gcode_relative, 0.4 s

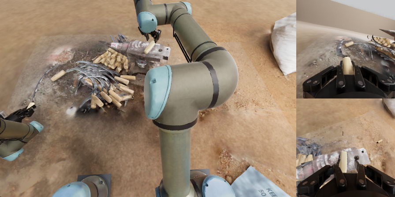R 799 -70 443, 27 -22 -94, -54 -84 4, 54. L 496 751 161, 90 -15 -41, -7 -98 18, 33. Camera 77 -4 957, 50 -4 -87, -4 -100 2

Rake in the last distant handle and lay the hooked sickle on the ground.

T1 G91 G1 X-8.4 Y-113.8 Z-6.9 A0.8 B0.3 C-9.5 S61.6
T2 G91 G1 X-60.1 Y16.2 Z85.1 A3.5 B3.4 C-7.2 S0.0
